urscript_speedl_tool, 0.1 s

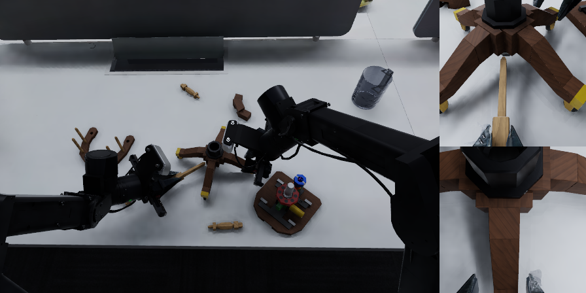R 49 658 376, -46 88 10, 24 1 97, 37. L -126 666 342, 75 48 46, 52 1 -86, 12. Camera 707, -2 84 54, 100 3 0

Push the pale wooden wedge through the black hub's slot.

speedl(in_tool([0.001, 0.006, 0.022, 0.00, 0.00, 0.00]), a=5) # right
rq_move(150) # right
speedl(in_tool([0.007, -0.006, 0.001, 0.00, 0.00, 0.00]), a=5) # left
rq_move(255) # left
